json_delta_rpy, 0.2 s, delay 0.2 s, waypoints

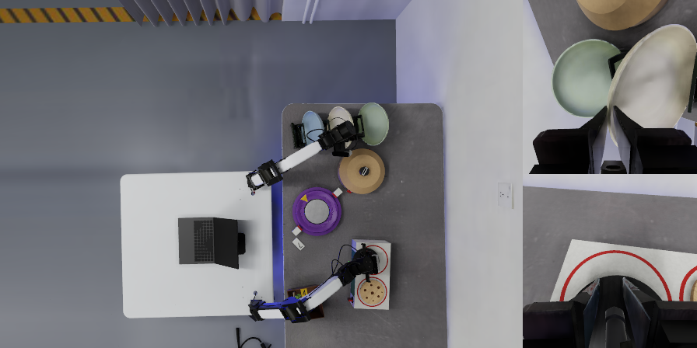R 541 -61 112, 74 6 -67, 9 -100 1, 26. L 429 508 197, 58 21 -79, -82 10 -57, 7. Camera 63 333 2005, -1 0 -100, 100 -2 -1

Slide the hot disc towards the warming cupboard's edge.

{"right": {"position": {"x": -2.0, "y": 0.0, "z": 2.0}, "rotation": {"roll": -0.2, "pitch": 0.9, "yaw": -0.5}, "grip": 0.28}, "left": {"position": {"x": -0.2, "y": -0.1, "z": -3.2}, "rotation": {"roll": 0.1, "pitch": -0.5, "yaw": -0.2}, "grip": 0.27}}
